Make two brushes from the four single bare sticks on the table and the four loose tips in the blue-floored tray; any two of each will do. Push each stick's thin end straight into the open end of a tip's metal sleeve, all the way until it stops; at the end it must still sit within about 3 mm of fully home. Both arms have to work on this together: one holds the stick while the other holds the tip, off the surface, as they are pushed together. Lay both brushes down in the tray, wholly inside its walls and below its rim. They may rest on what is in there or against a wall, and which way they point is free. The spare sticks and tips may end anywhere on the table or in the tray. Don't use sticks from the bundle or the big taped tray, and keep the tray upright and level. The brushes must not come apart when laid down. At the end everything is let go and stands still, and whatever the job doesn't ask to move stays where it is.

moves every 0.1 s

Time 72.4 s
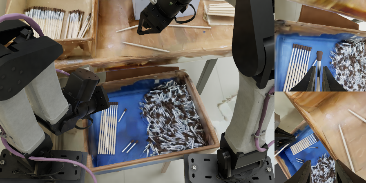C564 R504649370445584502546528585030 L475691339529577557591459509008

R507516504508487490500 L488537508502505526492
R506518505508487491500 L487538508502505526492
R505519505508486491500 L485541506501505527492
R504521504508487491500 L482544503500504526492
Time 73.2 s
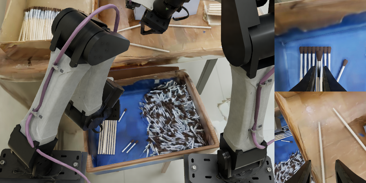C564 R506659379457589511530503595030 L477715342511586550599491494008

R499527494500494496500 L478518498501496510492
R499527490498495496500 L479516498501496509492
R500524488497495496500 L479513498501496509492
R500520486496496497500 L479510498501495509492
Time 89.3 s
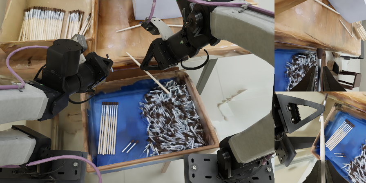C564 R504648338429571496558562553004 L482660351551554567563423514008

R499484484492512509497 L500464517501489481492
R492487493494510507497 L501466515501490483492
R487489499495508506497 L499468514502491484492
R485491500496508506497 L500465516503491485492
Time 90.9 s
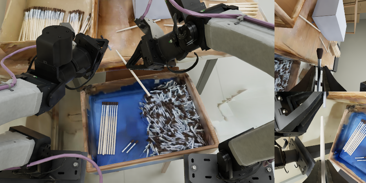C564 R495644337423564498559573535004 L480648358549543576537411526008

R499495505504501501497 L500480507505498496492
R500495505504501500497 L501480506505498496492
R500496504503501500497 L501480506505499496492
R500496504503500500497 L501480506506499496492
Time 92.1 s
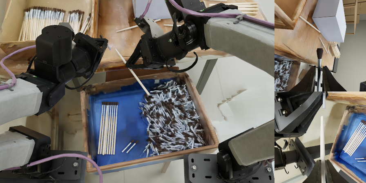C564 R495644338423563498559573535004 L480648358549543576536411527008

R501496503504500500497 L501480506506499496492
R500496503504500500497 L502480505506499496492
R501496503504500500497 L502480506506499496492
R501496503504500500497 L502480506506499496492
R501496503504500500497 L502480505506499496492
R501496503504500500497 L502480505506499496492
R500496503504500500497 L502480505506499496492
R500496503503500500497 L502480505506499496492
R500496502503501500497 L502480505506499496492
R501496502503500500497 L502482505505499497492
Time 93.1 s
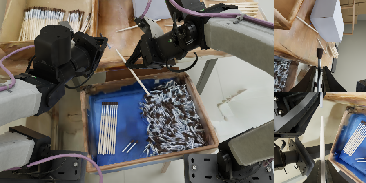C564 R495644338423563498559573535004 L480646359549540577535410525008

R501496502 L502486505504500498492
R501496502 L501492504
R500496502 L501496502
R500496502 L501497501
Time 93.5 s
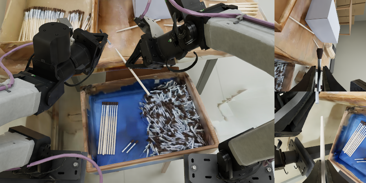C564 R495644338423564498559573535004 L480644360549538578534409523008

R500496502 L501497501
R500496502 L500498501
R500496502 L501497501
R499495502 L501497501
R499495501 L501497501
R498496501 L501497501
R498496500 L501497501
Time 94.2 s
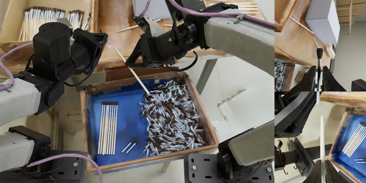C564 R495644338423564499559572536004 L480644360549538578534409523008

R498497500 L500498501
R499497500 L500498501
R499497501
R499497501
R499497501
R499497500
R499497500
R500497500
R500498500
R500498500
R500498500
R500498500
R500498500
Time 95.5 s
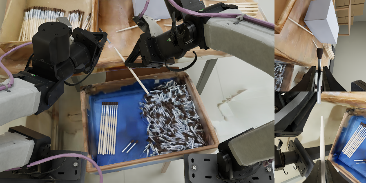C564 R494643338423564499559572537004 L480643360549538579534409523008

hold
hold
hold
hold
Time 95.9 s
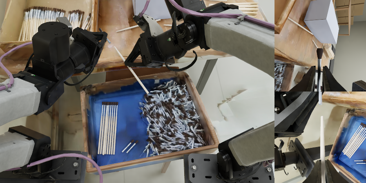C564 R494643338423563500559572537004 L480643360549537579534409523008

hold
R499500501
R497500503500499500497
R496500504
R495501505
R496504504
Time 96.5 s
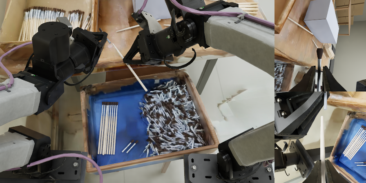C564 R493641339422563501558572539004 L480643360549537579534409522008

R496506504498499499497
R497507503497499499497
R498507503497499499497
R499508501497499499497
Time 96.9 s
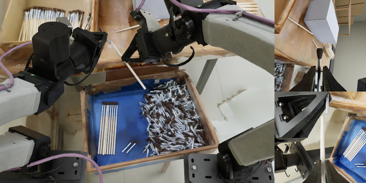C564 R493641340422562501558572539004 L480643360549537579534409522008

R499508500497499499497
R499508499497499499497
R499508499497499499497
R499508499497499499497
R500508499497499499497
R500508499497499499497
R500507499
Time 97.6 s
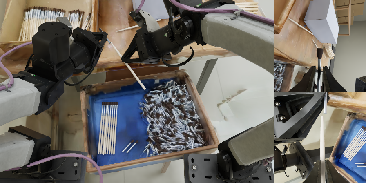C564 R492642340422563500558572538004 L480643360549537579534409522008

R500505499
R500505499
R500504499
hold
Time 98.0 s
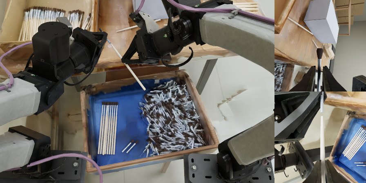C564 R492643341423563499558572538004 L480643360549537579534409522008

hold
hold
hold
hold
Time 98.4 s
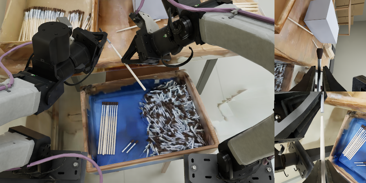C564 R492643340423563499558572538004 L480643360549537579534409522008

hold
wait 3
R500499501
R499499501
R499499501
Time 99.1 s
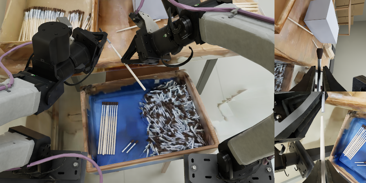C564 R492642340423563498558572538004 L480643360549537579534409522008

R498500502
R498500502
R498500503
R498499503
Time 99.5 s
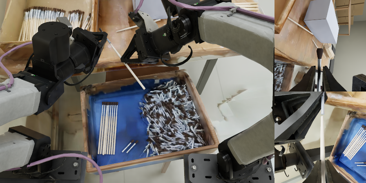C564 R492643341423563498558572538004 L480643360549537579534409522008

R498499503
R498500502
R498500503
R497500504
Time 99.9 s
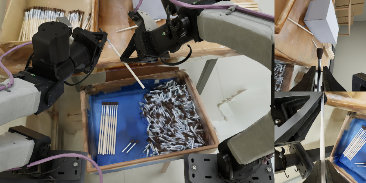C564 R492643342423563498558572538004 L480643360549537579534409522008

R495500506
R494500508
R494500509
R493500510
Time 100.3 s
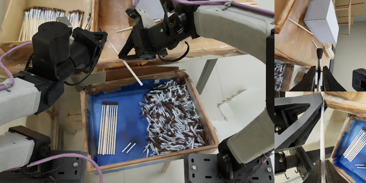C564 R490643344423563497558572538004 L480643360549537579534409522008

R493500511
R493500511
R493500511 L502500499
R495500508 L502500499
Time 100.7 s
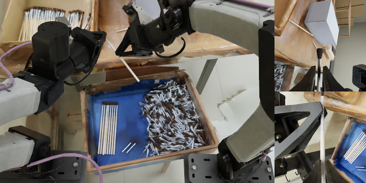C564 R488643346422563497557573537004 L479643361548537579534409523008

R495500509 L503500498
R495500510 L503500498
R495500509 L503500498
R495500510 L504500498
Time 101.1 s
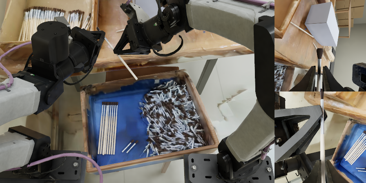C564 R487643347422563496557573537004 L478643361547538580534409523008

R495500511 L504500497
R496500510 L505500497
R497499510503502499497 L506499497
R498499509503502499497 L507499496500503499492
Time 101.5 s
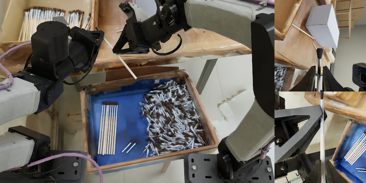C564 R487643348422563495557573538004 L478643361546538581534409524008

R498499509503502499497 L507499496500503499492
R498499509503502499497 L507499496499503499492
R498499508503502499497 L507499496500503499492
R498499508503502500497 L507500496499504499492
R498500508503503499497 L507500495499504499492
R498500508503502499497 L507500495499504499492
R498500508503502499497 L507500495499504499492
R498500508503502499497 L507500495499504499492
R498500508503503499497 L507500495499504499492
R498500508503503499497 L507500496499504499492
R498500508503502500497 L507500496499504499492
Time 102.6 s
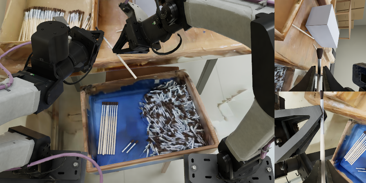C564 R487643348422563495557573538004 L478643361545538581534409524008

R498499508503502500497 L507500496500503499492
R498500508503502500497 L507500496500503498492
R498499508503502500497 L507500496500503499492
R498499508503502500497 L507500496500503499492
R498499508503502500497 L506500496500503499492
R498499508503503500497 L506499496500503498492
R498499508503503500497 L507499496500503498492
R498499508503502500497 L507499496500503499492
R498499508503502500497 L507499496500503499492
R498499508503502500497 L506500496500503499492
R498499508503502500497 L506499496500503498492
R502499502503502500527 L506500496500503499492
R506499495503502500527 L507499496500503499492
R515493493503502500520 L505500497
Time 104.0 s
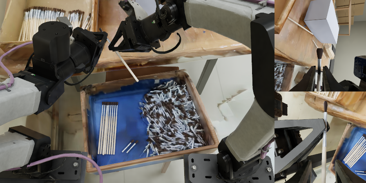C564 R486643349422562497557573539029 L480643360550538578534409523008

R524488489
R534479490501500497500 L496505500500498502492
R542476491501498496500 L496510498499499505492
R542475490501496495500 L496514497499500507492
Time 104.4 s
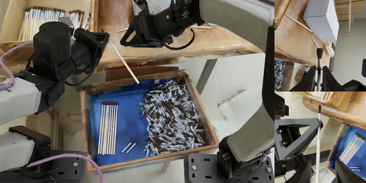C564 R495638351423564502560570539030 L481643359551538577535409522008

R544478488504494492500 L496525492497502512492
R545483485505492489500 L496534488496503517492
R541488483505492488500 L496538487495503518492
R544490485507491486500 L494545484494503521492
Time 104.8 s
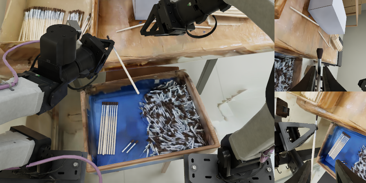C564 R507632354429570505563562546030 L484648356554544572545413520008

R546492486509491484500 L492550483494503523492
R538494487507492486500 L490544486495502520492
R539493487508492485500 L488545486495502522492
R541493488508491484500 L488545485496502523492
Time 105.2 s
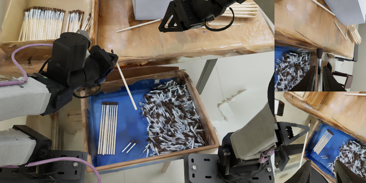C564 R519631356438578509568548556030 L486658352551556565560423520008

R536493487507493486500 L488539487497502520492
R532493487506493488500 L487543486496502522492
R527494485504493489500 L486546486497503524492
R520494485502494492500 L488553484496505528492
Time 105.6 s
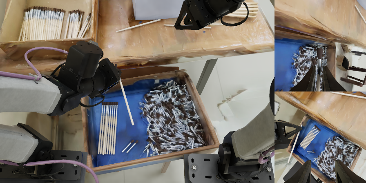C564 R528630357446583514570535563030 L487671346545569556575436518008

R514495486501496495500 L487553486497506529492
R507496484499497497500 L487548493499505528492
R504497483498498498500 L489544499501505526492
R503496483497499499500 L490527505504503519492
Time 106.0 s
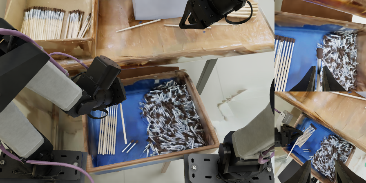C564 R529630358448584515569531565030 L487687340532583545590458512008

R503496484497499499500 L489528506504503519492
R503496484497499499500 L488532506503504520492
R503496484 L488530505502503518492
R502496484 L485534504501504520492
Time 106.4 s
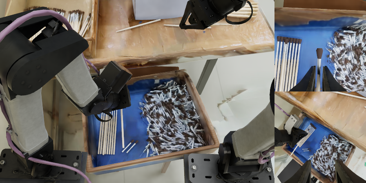C564 R530630358449585515570531565030 L488696340524588542596471506008

R502495484 L484535504501504522492
R502495484 L485531504501504520492
R502495484 L483534502501504519492
R502495484 L480534500501503519492
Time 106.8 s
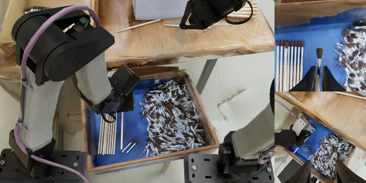C564 R530630357449585514570531565030 L488706341515591539599484500008

R502495484 L480536500501502519492
R502496486 L481530499501502517492
R502498490 L481522501502500513492
R501501494 L480519501503499510492
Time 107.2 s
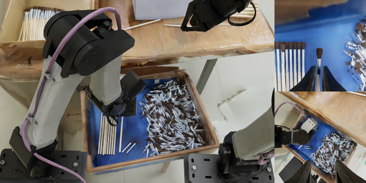C564 R530628354449585513569531565030 L489715341509593537600492495008

R501503497 L479518500503498509492
R501503498 L479517499502498509492
R501503498 L481514500502498508492
R501502498 L482511501503497508492
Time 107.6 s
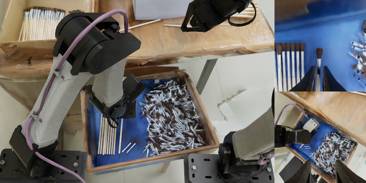C564 R530628354449585513569531565030 L488719342508593537600493495008

R501502498 L481511499503497508492
R501503498 L479512498502497508492
R501502498 L479512497502497508492
R501502498 L479510497502497508492
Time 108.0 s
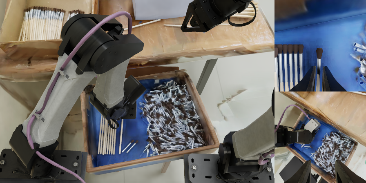C564 R530628354449585513569532565030 L488721342508592537600493495008

R501502498 L480507498502497508492
R501502498 L480505498502497508492
R501502498 L480505498501497508492
R501502499 L479505497501497509492
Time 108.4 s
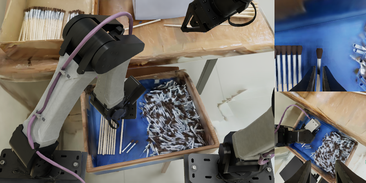C564 R530628354449585513569532565030 L489721342509592538600493494008

R501502499 L478505497501497509492
R501502499 L477505496501497509492
R501502499 L477505495501497509492
R500502499 L476506495501497509492
R500502499 L477506495501497509492
R500502499 L477505495501497509492
R500502499 L476506495501497509492
R500502499 L476506495501497509492
R500502499 L476506495501497509492
R500502499 L476506495500497509492
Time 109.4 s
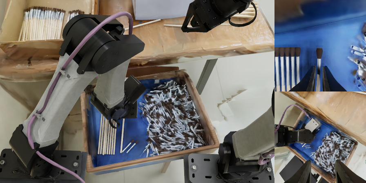C564 R530628354449585513569532565030 L489721343509592538600492495008

R500502499 L476506494500497510492
R500502499 L478505495500497509492
R500502499 L480504495500498508492
L480504495500498508492
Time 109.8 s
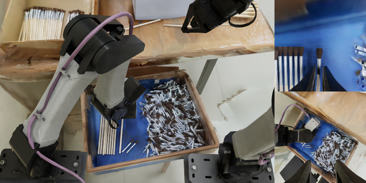C564 R530628354449585512569532565030 L488721342508592539600494495008

L480504495500498508492
L480504495500498508492
L481504495500498507492
L481504495500498507492
L481504495500498507492
L482504496500498507492
L482504496500498507492
L484504496500498506492
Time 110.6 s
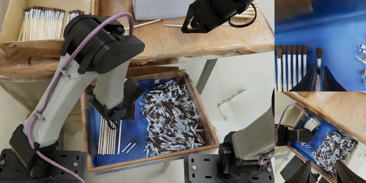C564 R530628354449585512569532565030 L487722342506592539600495495008

L486503496500498506492
L487503496500498505492
L487503497500498505492
L487503497499498505492
L487503497499498505492
L488503496499498505516
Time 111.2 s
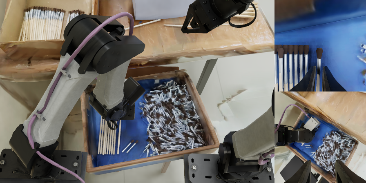C564 R530628354449585512569532565030 L486722342505592539600496495009

L488503496500499505516
L488503496500499505513
L488503497500498505500
L488503497500498505500
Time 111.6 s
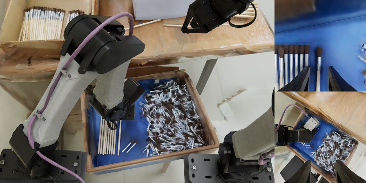C564 R530628354449585512569532565030 L486722342505592539600497495022

L488503497500498504500
L488491497500498504500
L488480497500498504500
L490458498500498504500
L494439502501498503500
